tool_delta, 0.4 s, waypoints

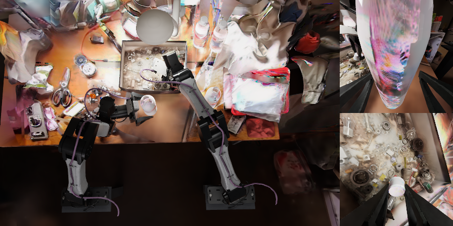R -11 1201 474, -22 86 45, 43 -33 84, 31. L -101 1173 296, 97 12 20, 20 -2 -98, 89. Camera 1254, 0 97 22, 100 0 0

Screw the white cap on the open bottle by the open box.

R500500500500500500469 L500501500500500500501
